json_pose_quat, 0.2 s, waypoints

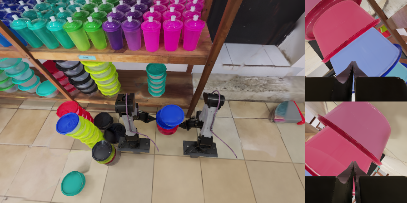R 198 -96 104, 24 76 -61, -76 -25 -60, 0. L 209 95 181, 25 -79 -56, 79 -17 59, 0. Camera -256 54 1171, 53 6 -84, 7 -100 -3
{"right": {"position": [0.198, -0.096, 0.104], "rotation": [0.434, -0.785, 0.433, 0.089], "gripper": 0.000}, "left": {"position": [0.209, 0.095, 0.181], "rotation": [0.457, 0.756, 0.456, -0.108], "gripper": 0.000}}

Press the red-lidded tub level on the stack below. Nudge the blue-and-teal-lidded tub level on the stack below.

{"right": {"position": [0.200, -0.094, 0.101], "rotation": [0.428, -0.785, 0.438, 0.092]}, "left": {"position": [0.209, 0.080, 0.171], "rotation": [0.444, 0.763, 0.453, -0.126]}}
